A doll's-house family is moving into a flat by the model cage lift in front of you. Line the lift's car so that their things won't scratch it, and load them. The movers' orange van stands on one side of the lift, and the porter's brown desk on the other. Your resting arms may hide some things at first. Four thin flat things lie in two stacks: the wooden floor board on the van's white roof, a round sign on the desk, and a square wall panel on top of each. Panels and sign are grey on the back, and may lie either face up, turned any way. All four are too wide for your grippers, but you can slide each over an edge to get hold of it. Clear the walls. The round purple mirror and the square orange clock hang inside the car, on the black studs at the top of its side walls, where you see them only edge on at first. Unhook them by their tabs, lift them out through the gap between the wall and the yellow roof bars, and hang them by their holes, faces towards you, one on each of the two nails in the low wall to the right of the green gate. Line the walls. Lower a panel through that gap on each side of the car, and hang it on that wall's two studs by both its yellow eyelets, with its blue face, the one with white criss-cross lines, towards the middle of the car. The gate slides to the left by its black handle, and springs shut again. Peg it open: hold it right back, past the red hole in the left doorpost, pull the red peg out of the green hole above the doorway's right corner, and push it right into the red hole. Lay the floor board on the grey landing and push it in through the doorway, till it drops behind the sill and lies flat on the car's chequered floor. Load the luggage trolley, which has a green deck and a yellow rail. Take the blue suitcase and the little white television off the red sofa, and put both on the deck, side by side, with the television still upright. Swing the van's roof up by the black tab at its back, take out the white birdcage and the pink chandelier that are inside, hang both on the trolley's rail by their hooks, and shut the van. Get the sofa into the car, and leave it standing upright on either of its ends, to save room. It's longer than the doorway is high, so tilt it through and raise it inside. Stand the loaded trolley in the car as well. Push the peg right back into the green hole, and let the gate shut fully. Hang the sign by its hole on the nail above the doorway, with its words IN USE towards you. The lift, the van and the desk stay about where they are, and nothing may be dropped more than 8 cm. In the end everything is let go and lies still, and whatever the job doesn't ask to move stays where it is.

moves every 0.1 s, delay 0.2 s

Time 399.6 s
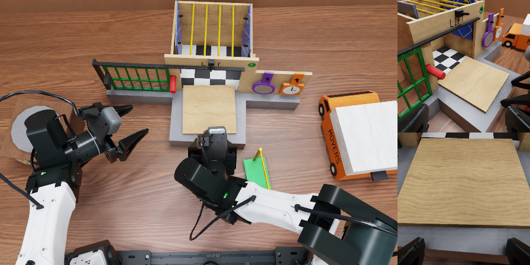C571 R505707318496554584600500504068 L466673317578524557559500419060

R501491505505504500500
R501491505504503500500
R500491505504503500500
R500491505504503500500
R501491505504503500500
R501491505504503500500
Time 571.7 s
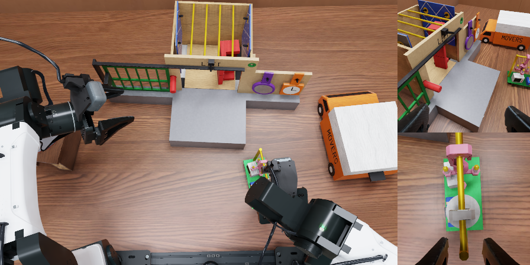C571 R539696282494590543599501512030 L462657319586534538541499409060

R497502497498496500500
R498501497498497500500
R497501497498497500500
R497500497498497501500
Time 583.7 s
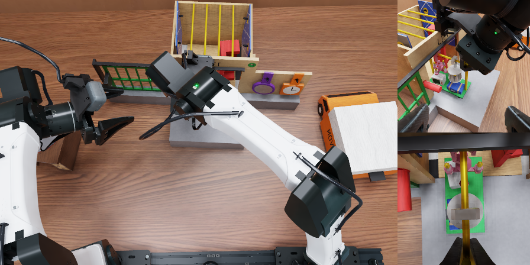C571 R497685337504589545600500492007 L462657319586534538541499409060

R499506507
R499506507
R499506508
R499505508
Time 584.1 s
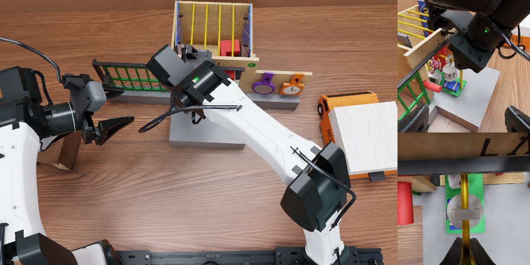C571 R497685340504589545600500493007 L462657319586534538541499409060

R499505505
R499505503
R499506501
R499505501
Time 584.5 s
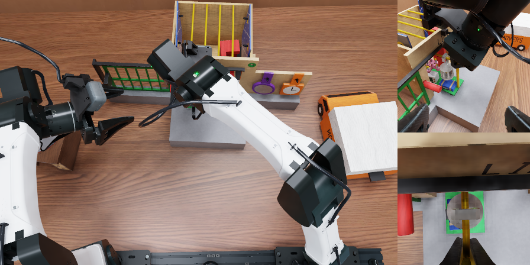C571 R497685342504589545600500493007 L462657319586534538541499409060

R499506501
R499506501
R499506500
R499506500
R499506500
R499506501
R499506500
R499505500
R499505500
R499505500
R499505500
R499505500
R499505500
R499505499
R499505499
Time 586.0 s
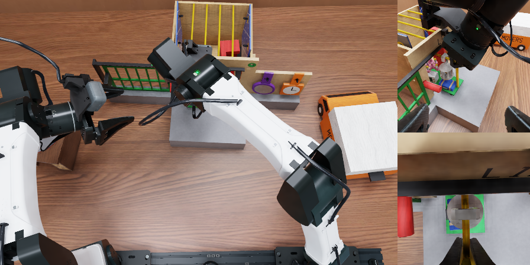C571 R497685342503590544600500493007 L462657319586534538541499409060

R499505499
R499505499
R499505499
R499505499
R499505499
R499505499
R499503499498499500521
R498500499498499500521
R498500498505499500515
R498495497512499500500
R503495494517500498500
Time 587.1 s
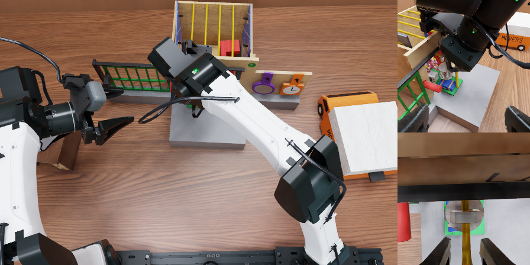C571 R496687344503590544600500493026 L462657319586534538541499409060

R506488490519499497500
R505481489521499498500
R507481490522500497500
R508483491522500496500
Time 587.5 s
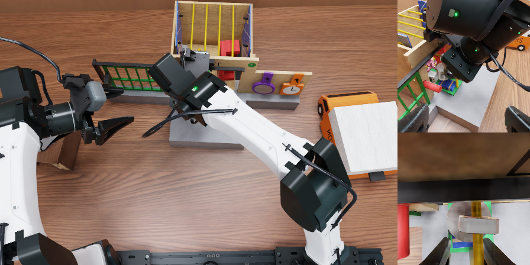C571 R495691345502582557600502493026 L462657319586534538541499409060

R509486490521500495500
R509486490521500495500
R509485490521501495500
R509485489521501495500
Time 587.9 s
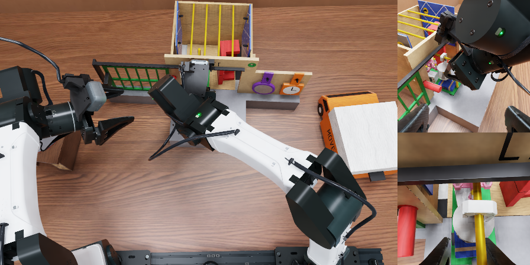C571 R495690345502569572600503494026 L462657319586534538541499409060

R510486489521501495500
R511487489520501494500
R511487488520501493500
R510488488519501493500
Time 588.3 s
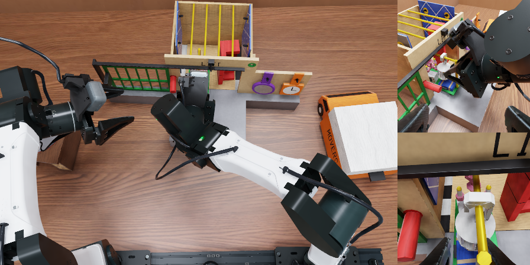C571 R495689346502548588600505495026 L462657319586534538541499409060

R509491487518501492500
R508496488515501491500
R508505488513501489500
R507511488511501488500
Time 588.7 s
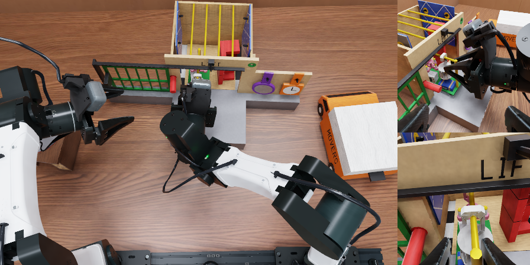C571 R495684345502524597599510496026 L462657319586534538541499409060

R506513488511500487500
R504511489506500488500
R502511489500499488500
R500506490498499492500
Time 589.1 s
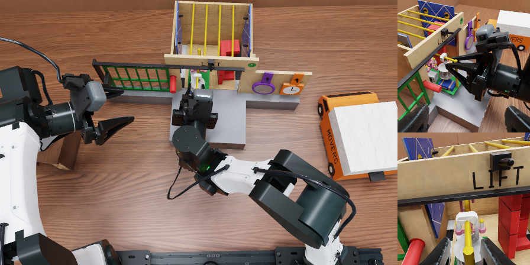C571 R497684345504506600599509495026 L462657319586534538541499409060

R499502491499499496500
R500501491499499497500
R499501491
R499501491
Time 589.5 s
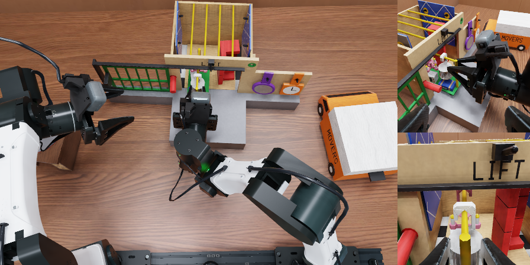C571 R497686345505506600600502495026 L462657319586534538541499409060

R499501491
R499501491
R499501491
R500500493
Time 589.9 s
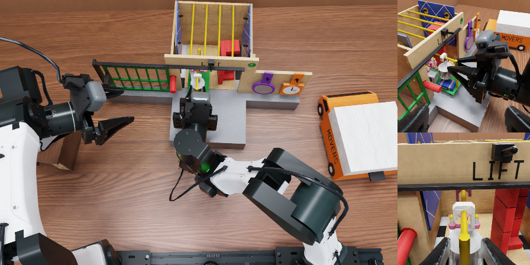C571 R497686344505506600600501495026 L462657319586534538541499409060

R500497496
R501495498
R501494499
R501494499
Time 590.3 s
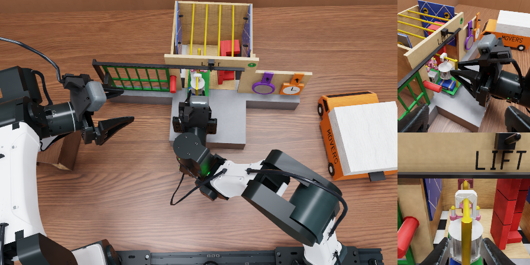C571 R497687343504507600600499496026 L462657319586534538541499409060

R500494499
R500494499
R500494499
R501494499
R500494499
R500494499
R500494499
R500494499
R500494499
R501494499
R501495499
R501497499
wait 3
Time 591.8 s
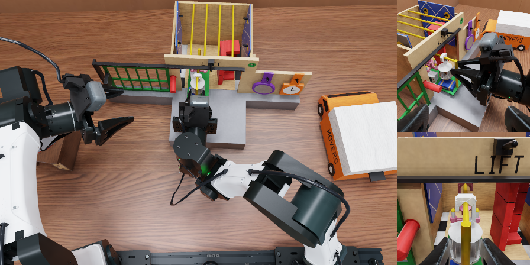C571 R497686343504507600600499496026 L462657319586534538541499409060

hold
R500498500500500501473
R500498500500500501473
R500499500500500501493
R500499500500500501494
R500499500500500501494
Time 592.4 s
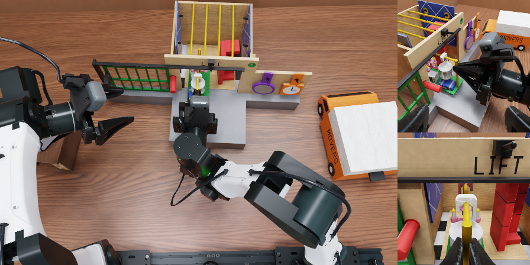C571 R497686342504507600600499496007 L462657319586534538541499409060

R500499500500500501494
R500501505
R501503510
R501503516
R499504520500500500494
R499504526
R499504530
R498504531
R497504530
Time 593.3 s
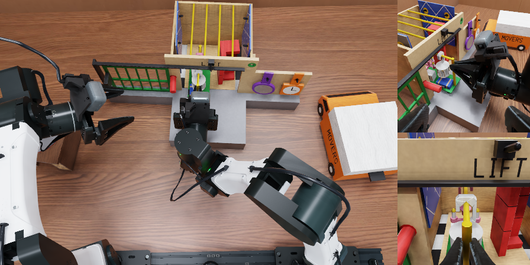C571 R497686346505507600600500495007 L462657319586534538541499409060

R497504523
R497504522
R496504522
R496504523
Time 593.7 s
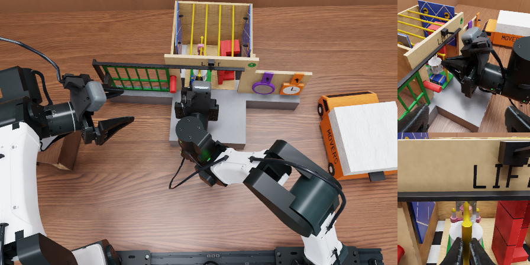C571 R498686351506507600600500494007 L462657319586534538541499409060

R497504519
R497504518
R497504518
R497504520
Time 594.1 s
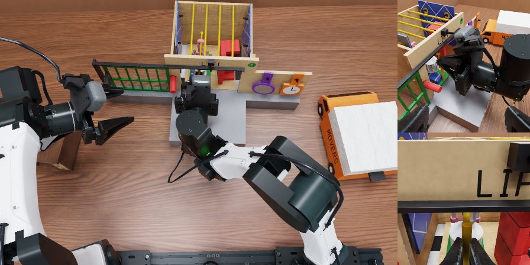C571 R498686354505507600600500495007 L462657319586534538541499409060

R498504520
R498504519
R498504516
R498504513
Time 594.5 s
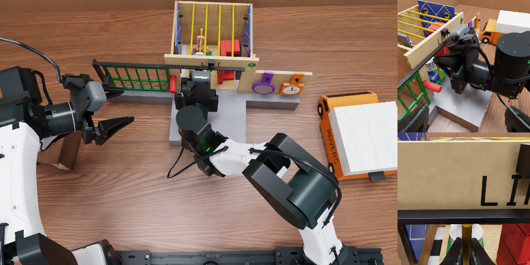C571 R498686357505507600600500495007 L462657319586534538541499409060

R497504512
R498504512
R497504512
R498504512
R498504512
R498504511
R498504511
R498504511
R498504511
R498505511
R498504509
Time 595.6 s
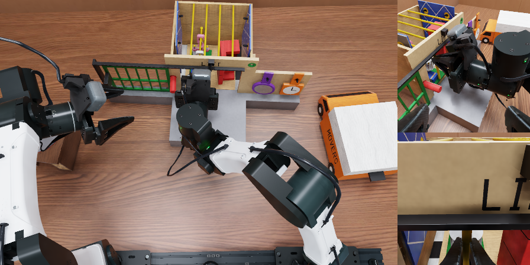C571 R498686358505507600600500495007 L462657319586534538541499409060

R498504505
R498504504
R499504504
R498504504
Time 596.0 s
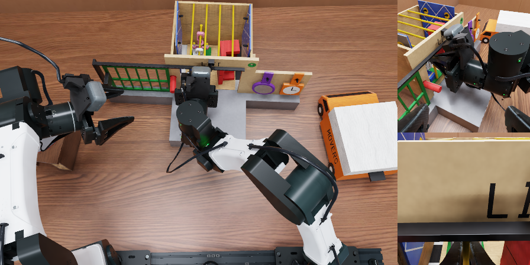C571 R498686360505507600600500495007 L462657319586534538541499409060

R499504504
R499504504
R499504503
R499504503
R499504503
R499504503
R499504503
R499504503
R499504502
R499504501
R499504501
R499503501
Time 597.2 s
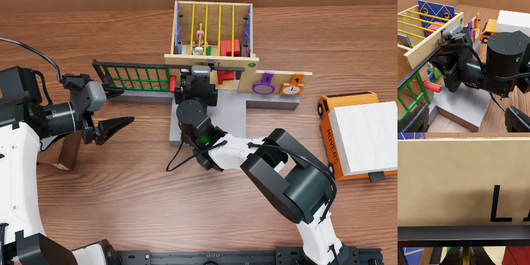C571 R497686361505506600600500495007 L462657319586534538541499409060

R500503500
R500503500
R500503500
R500502500500499500521 L496506504500493501476
R500501500500499500521 L491512509499486501476
R500501499500500499515 L488519509493480499489
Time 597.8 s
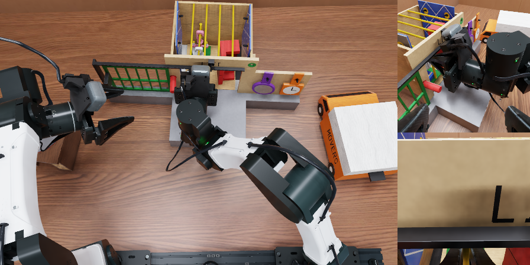C571 R497686361505506600600500495009 L462657319586534539541502409054

L485524510487475497500
R499500488497500500500 L483529512484472496500
R499500478495500500500 L481531513483471495500
R500496471494501502500 L480532514484470495500
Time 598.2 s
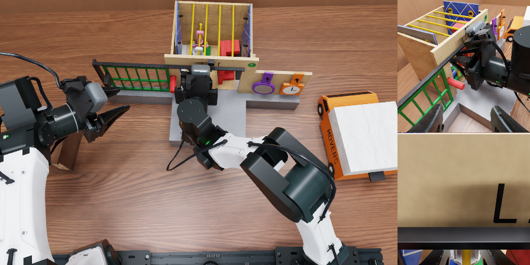C571 R497687361504507600600499496026 L459660324577533555555511417037

R499487464495501505500 L480532515486469496500
R500479461493502507500 L479532516487469497500
R503478460490503507500 L479531516488469497500
R499471459493504509513 L479530516490470498500
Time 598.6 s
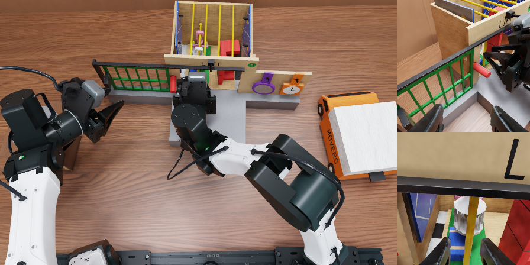C571 R496691355503518598600492499026 L453667329560536572576504435037

R494465459496504511513 L479528514491471498500
R492466465499504511506 L481524511493475499500
R481469475499504512500 L479524512493474499500
R472474481497505512500 L479525513494473500500
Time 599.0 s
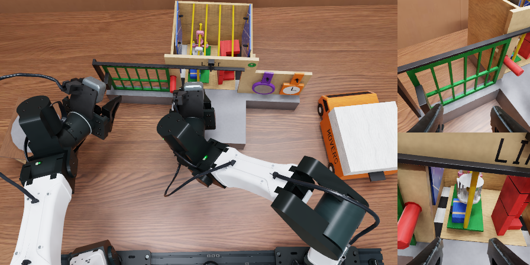C571 R495688342503533594599490500039 L449673333541540582590500455037

R475478486499504511500 L482523510494478500500
R477491494499505511500 L481527509493478500500
R483507499497505506500 L481526509494479500500
R483513501496504504500 L483526509495480500500
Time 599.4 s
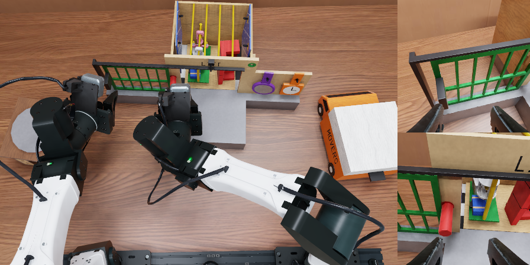C571 R487682337501539592600495501039 L446676337526542587596500472037

R486508499498503504500 L485524505495483500500
R489503501499502505500 L487523506495487500500
R492501502500501504500 L490520507496489500500
R494502503500501503500 L492519508496491500500
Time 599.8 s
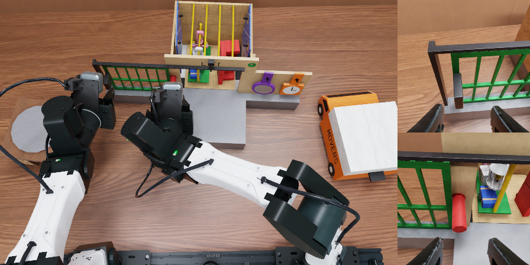C571 R483687339504544589600496497039 L443680340512544589599500487037

R497502502 L494514505497493500500
R499501503 L495511506498494500500
R500499504 L497509508499496500500
R500499507502502502500 L497510509499496500500
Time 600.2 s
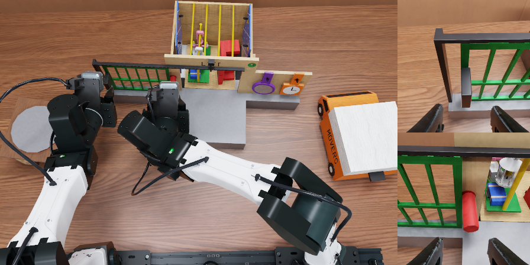C571 R480689339502546589600498498039 L441684342506546588600500493037

R501499508502502501500 L498508510499497500500
R501499505 L498504508500497500500
R501497502 L498501507500497500500
R501496501 L498498507501497501500
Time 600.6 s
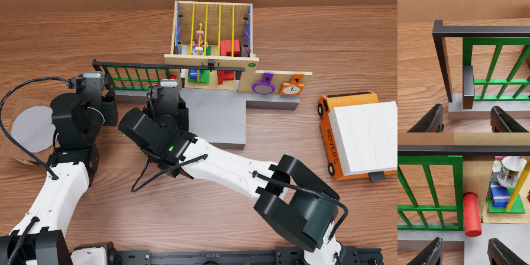C571 R480690341502546589600500498039 L441687343506548588600499494037

R500495501 L497498507501497501500
R501495501 L497498506501497501500
R501495500 L497497506501497501500
R501496500 L497497506501497501500
R501495500 L497497506501497501500
R501496500 L497497506501497501500
R501495500 L497497506501497501500
R501495500 L498498505
R501495500 L498500503
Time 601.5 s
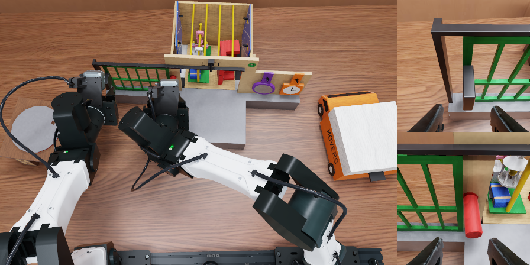C571 R480690342502546589600500498039 L441687344505548588600499494037

R501495500
R501496500
R501496500
R501496500
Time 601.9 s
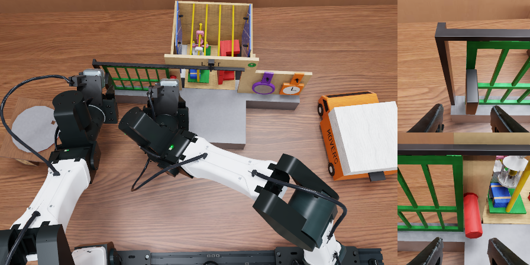C571 R480690342502546589600500498039 L440687345503548588600500496037

R501496500
R501496500
R502497500
R502497500
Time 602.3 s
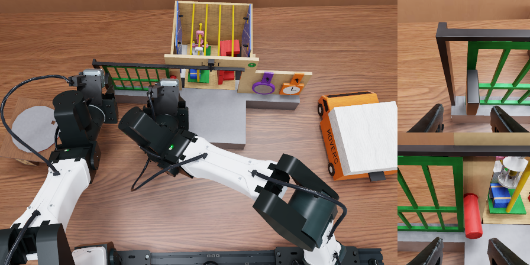C571 R480690342502546589600500498039 L440687345503548588600500497037

R501498500
hold
hold
R501500504 L501502504
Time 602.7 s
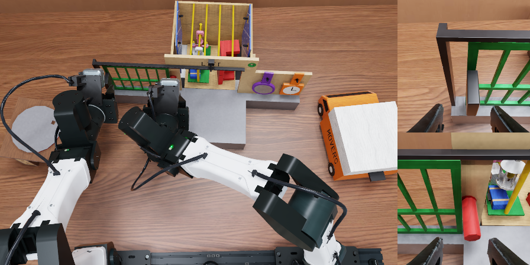C571 R480689342503545589600500497039 L440687345503548588600500497037

R502502508 L502504509
R501504510 L503506511
R503508511 L503507511
R502508508 L501504507
R500507507 L501504506
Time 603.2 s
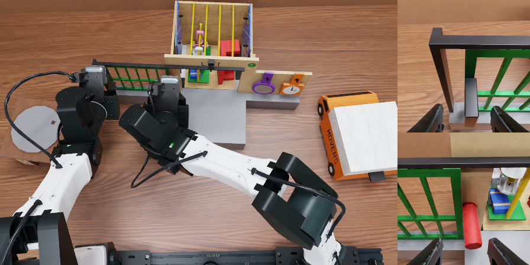C571 R480689344503544590600501496039 L441688348503547588600500496037

R499506506 L501503506
R499506507 L501504507501500500500
R499506505 L501504504
R499507505 L500503501
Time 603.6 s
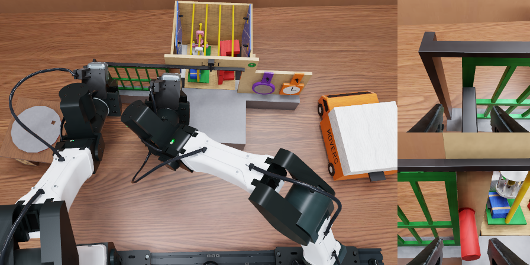C571 R481690346504544590600500495039 L441689351503547588600500497037

R498507506
R499507507
R499506505
R498505503
